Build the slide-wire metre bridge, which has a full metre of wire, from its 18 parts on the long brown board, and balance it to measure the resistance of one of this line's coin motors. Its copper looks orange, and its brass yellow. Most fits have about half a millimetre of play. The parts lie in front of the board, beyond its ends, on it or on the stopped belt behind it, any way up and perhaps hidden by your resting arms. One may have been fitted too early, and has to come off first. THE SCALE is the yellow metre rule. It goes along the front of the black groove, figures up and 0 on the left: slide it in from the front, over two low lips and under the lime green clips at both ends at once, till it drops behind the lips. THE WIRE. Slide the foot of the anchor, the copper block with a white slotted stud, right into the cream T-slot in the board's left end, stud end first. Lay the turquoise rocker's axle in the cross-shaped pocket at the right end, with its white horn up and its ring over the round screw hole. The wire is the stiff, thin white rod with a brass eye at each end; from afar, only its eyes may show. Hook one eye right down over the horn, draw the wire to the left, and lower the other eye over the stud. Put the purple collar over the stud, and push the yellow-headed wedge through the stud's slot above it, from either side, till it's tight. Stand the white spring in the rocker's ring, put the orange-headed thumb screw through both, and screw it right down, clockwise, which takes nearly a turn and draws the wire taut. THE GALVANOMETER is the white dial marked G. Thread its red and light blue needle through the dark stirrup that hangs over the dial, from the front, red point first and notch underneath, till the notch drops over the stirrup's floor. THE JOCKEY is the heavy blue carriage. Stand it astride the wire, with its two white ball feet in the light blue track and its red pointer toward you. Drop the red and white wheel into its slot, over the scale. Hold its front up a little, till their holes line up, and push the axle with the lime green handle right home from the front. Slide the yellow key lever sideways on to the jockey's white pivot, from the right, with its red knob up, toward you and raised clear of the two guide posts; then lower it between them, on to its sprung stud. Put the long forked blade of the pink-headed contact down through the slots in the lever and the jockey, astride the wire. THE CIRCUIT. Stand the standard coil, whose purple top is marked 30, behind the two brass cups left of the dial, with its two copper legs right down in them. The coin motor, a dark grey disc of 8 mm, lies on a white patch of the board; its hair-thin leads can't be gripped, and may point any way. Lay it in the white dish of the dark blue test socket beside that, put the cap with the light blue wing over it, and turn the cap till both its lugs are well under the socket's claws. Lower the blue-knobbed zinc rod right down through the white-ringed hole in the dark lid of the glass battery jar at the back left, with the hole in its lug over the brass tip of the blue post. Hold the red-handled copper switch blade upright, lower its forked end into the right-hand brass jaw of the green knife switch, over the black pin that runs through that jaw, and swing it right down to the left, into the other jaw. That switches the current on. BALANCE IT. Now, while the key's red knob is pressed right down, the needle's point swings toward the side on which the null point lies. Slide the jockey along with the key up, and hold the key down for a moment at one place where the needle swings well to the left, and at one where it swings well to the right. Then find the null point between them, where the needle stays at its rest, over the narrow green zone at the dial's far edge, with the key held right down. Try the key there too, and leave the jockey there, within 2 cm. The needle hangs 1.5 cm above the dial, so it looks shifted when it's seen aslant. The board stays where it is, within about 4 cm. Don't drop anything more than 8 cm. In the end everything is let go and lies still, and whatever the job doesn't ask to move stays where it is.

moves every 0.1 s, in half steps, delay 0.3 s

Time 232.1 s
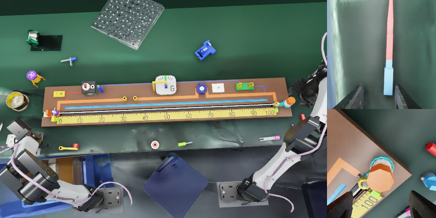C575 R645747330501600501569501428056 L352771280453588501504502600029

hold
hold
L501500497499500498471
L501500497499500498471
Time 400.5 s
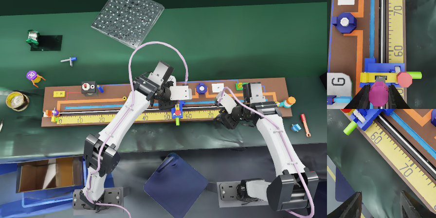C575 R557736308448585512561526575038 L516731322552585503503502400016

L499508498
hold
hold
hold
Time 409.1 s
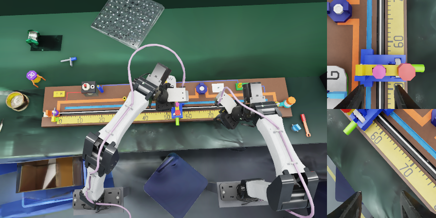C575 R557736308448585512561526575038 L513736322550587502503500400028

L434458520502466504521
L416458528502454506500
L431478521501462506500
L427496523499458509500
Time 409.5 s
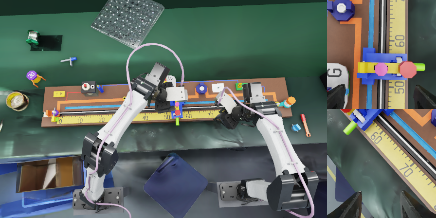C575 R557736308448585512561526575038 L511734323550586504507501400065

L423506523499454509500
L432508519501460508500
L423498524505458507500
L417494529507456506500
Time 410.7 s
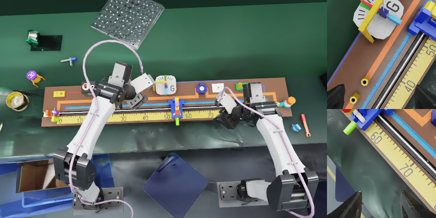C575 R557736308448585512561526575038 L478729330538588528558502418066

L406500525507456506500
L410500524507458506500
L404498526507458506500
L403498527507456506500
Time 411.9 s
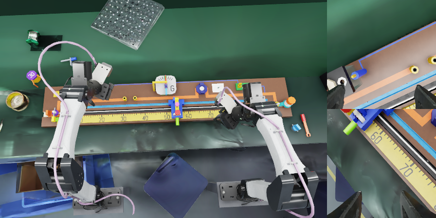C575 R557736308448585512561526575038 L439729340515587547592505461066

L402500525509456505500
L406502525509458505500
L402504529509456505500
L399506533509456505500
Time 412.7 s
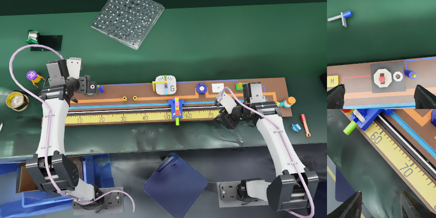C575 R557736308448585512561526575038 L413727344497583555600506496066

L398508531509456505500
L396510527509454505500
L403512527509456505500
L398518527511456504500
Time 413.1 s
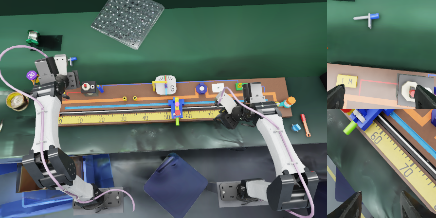C575 R557736308448585512561526575038 L400727347488582556599505514066

L394522528511456506500
L397524529511456506500
L394530528511456506500
L396534527511456506500
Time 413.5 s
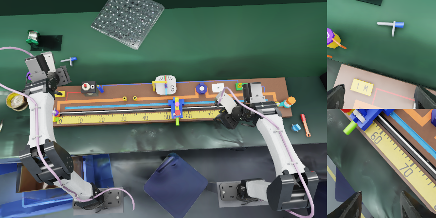C575 R557736308448585512561526575038 L388728350478580556595504532066

L394538526511456506500
L397548525511456506500
L401558523511458506500
L407564521512460508500
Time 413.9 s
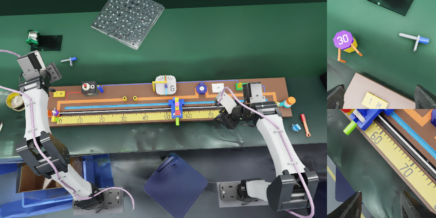C575 R557736308448585512561526575038 L377731353470578555589502546066

L427548516509468507500
L430548515510470509500
L433544516510472509500
L433548516511472510500
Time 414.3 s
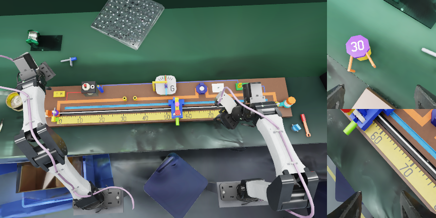C575 R557736308448585512561526575038 L363741356461576552579500561066

L435552511508472508500
L448544505506476508500
L453532507506480508500
L457526507504482509500
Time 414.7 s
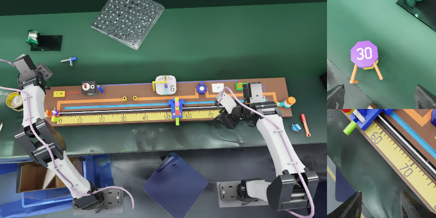C575 R557736308448585512561526575038 L357747358456574551574498567066

L460526508504484509500
L461530506501484508500
L463532501501486506500
L463532501501486506500
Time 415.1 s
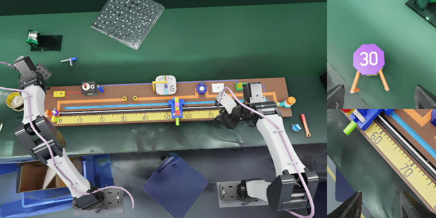C575 R557736308448585512561526575038 L353751360453573550571497571066

L465532500501486506500
L468530501501486506500
L471526499501488506500
L475522498501488506500
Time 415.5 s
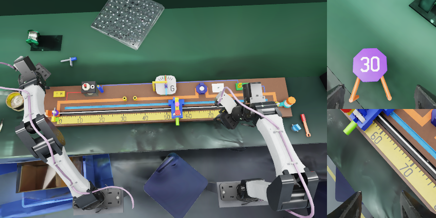C575 R557736308448585512561526575038 L351753361452572550569497572066

L477518497501488506500
L477518497501488506500
L476518495499488507500
L476518495499488507500
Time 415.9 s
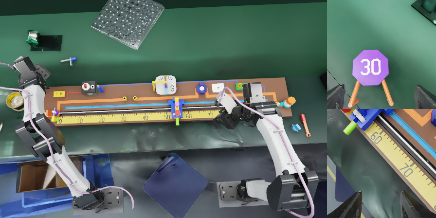C575 R557736308448585512561526575038 L350754361452572549569496572066

L481518495499490507500
L485512496500494504500
L493502499
hold
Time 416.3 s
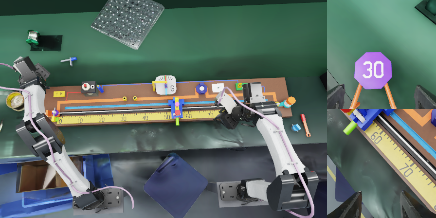C575 R557736308448585512561526575038 L348756361449572548567497574066

hold
L504502498
L504504498
L504504498
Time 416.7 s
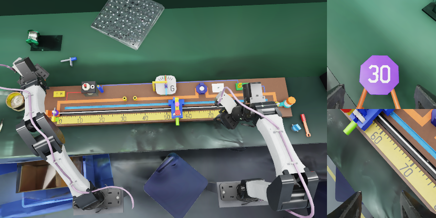C575 R557736308448585512561526575038 L347756361447570547565499576066

L504504498
L504504498
L504504498
L504504498
L504504498
L504502498
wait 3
L501496502
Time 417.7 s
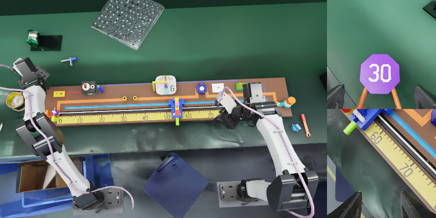C575 R557736308448585512561526575038 L347757360447571547565499576066

L489510509
L477526518499500498500
L467538525
L462548527
L477540512
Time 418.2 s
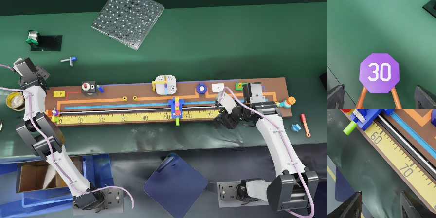C575 R557736308448585512561526575038 L347757361447571547565498576066

L489522505
L498506501
L498496505
L498496505
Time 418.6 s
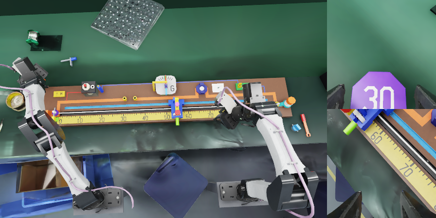C575 R557736308448585512561526575038 L342763365447570547564497577066

L498496505
hold
L500508500
L501512497
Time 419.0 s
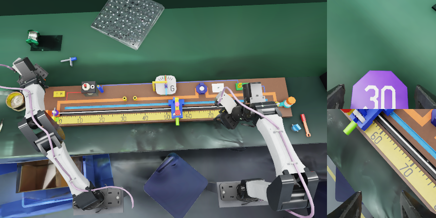C575 R557736308448585512561526575038 L342763364447571547564498576066

L501510497
hold
hold
L498496501
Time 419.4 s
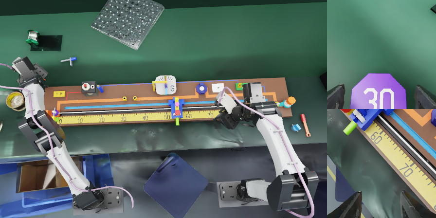C575 R557736308448585512561526575038 L342764365447571546565498576066

L498496501
L498496501501500502460
L498496501501500502460
L498496501501500502460
L498496501501498502460
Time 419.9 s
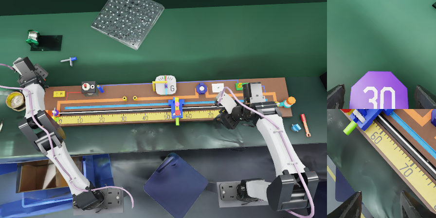C575 R557736308448585512561526575038 L342764364448572546565499576066

L498496501501498502460
L498496501501498502460
L500466500
L500436500
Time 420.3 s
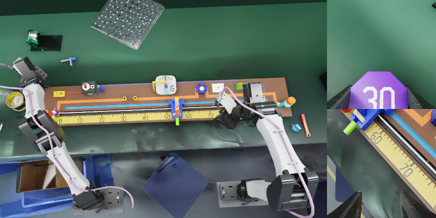C575 R557736308448585512561526575038 L342764364448572546565499576045

L500438500
L498444501
L499458498
L501462497
L500460500
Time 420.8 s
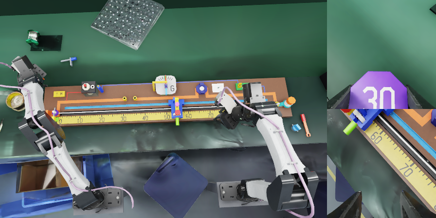C575 R557736308448585512561526575038 L342762365448572546565499576045

L498458501
L496458502
L497458503506498504490
L496458506506500504490
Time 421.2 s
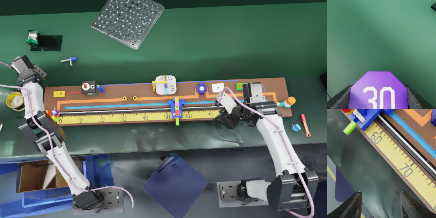C575 R557736308448585512561526575038 L342762364449573545565500576045

L498470505
L499486503
L502504499
L501516497
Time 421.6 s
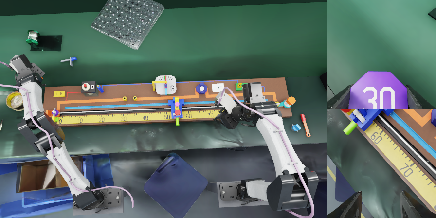C575 R557736308448585512561526575038 L341757364447572545565499576045

L501516497
L502516499
L502514499
L502516499
L501514497
L502514499
L502514499
L522482495499504498490
L539450490499508498490
L562410486499514498490
L578358495503520501490
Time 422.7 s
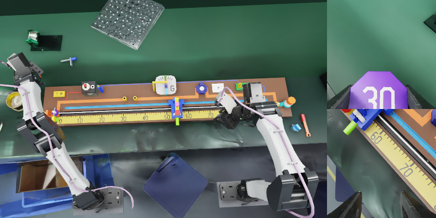C575 R557736308448585512561526575038 L341755365447571546565499576045

L563370504508518503490
L577380502507522501490
L591412489499526498490
L603446482494526496490
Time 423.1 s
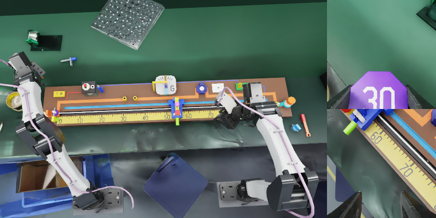C575 R557736308448585512561526575038 L348746362449572547568500573045

L607454485494526496490
L606454489497526499490
L574462494499520498490
L570472490500518500490
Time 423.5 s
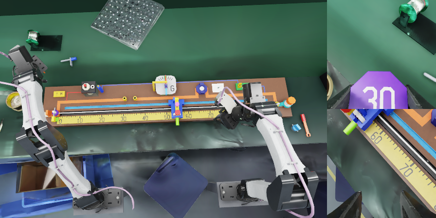C575 R557736308448585512561526575038 L360732361453571553575500567045

L576478489502518499490
L591482483500522500490
L572472495504518500490
L575466502509518501490
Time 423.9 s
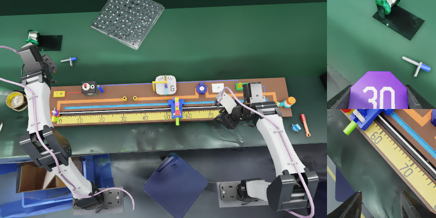C575 R557736308448585512561526575038 L373728360459572556581500559045

L576470500509518501490
L587480491506520499490
L570480496506516499490
L573478497509518501490
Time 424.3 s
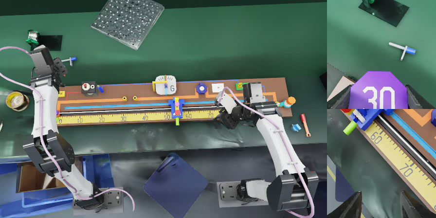C575 R557736308448585512561526575038 L385728358464573558585501552045

L575478496509518501490
L589482490506520499490
L573478497506516499490
L575476496508516499490
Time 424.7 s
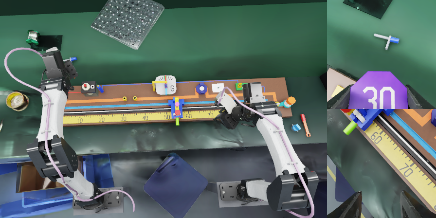C575 R557736308448585512561526575038 L396728356469573560589501545045

L575480492508516499490
L585484485506518499490
L569482492506514499490
L572482495508514499490
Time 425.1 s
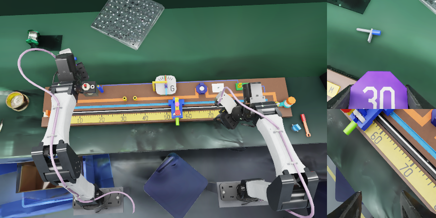C575 R557736308448585512561526575038 L409728355474573563593501537045

L571484493508514499490
L581490487506514499490
L566486491506510499490
L567488495506510499490
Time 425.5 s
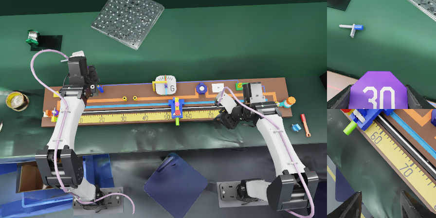C575 R557736308448585512561526575038 L421728353480573565596501528045

L565494494508510499490
L576502489506512498490
L560498492506508498490
L561504495507508497490
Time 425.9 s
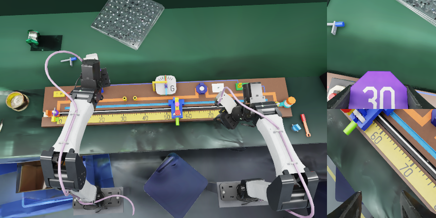C575 R557736308448585512561526575038 L433729352486573567598501520045

L559512496508508499490
L569526492506510499490
L555518496506506498490
L552528499507506497490
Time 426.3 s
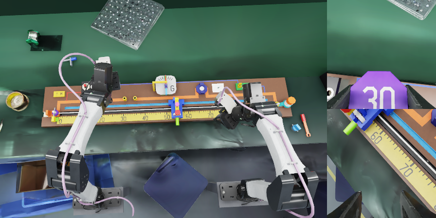C575 R557736308448585512561526575038 L443731350491573567599500513045

L544542501506504498490
L542558497504504498490
L539556499
L533556501502502499490
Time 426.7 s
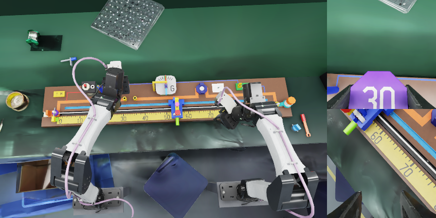C575 R557736308448585512561526575038 L453735348495572569600500507045

L523550503
L515546504
L512542503502500499490
L512538502
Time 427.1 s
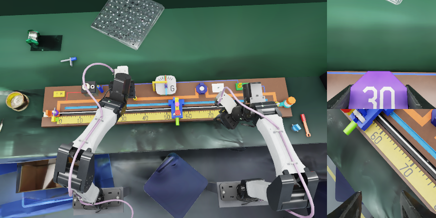C575 R557736308448585512561526575038 L459742347497572570600500504045

L509536501
L509534501
L506536499
L504538500
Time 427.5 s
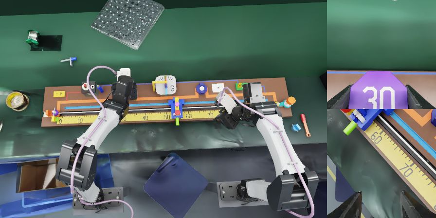C575 R557736308448585512561526575038 L460746347498571570600500503045

L502536499
L502530499
L502526499
L502522499
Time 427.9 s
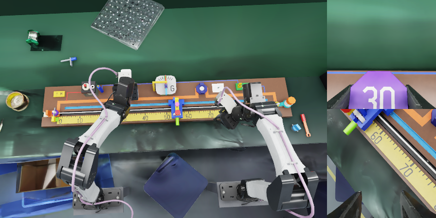C575 R557736308448585512561526575038 L461748347498570571600499503045

L502522499
L501522497
L501524497
L501522497
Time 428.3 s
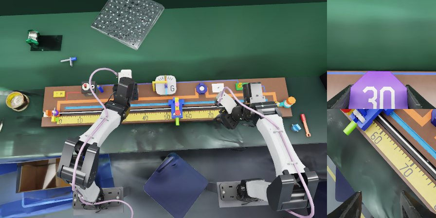C575 R557736308448585512561526575038 L461749348498570571600499503046

L501514497
L502504499
hold
hold
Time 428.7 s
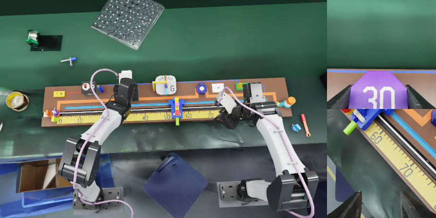C575 R557736308448585512561526575038 L461752347498571570600500503046

hold
hold
L500502500
L500504500
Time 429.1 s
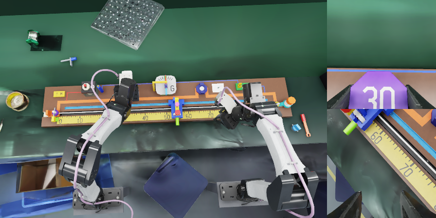C575 R557736308448585512561526575038 L461752347498571570600500504046

L501508502
L500512500
L500518500
L499522498
L500518500
L500510500
L500504500
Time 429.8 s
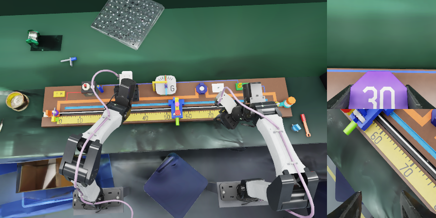C575 R557736308448585512561526575038 L461753347498571571600499504046

L500504500
L500504500
L500504500
L500504500
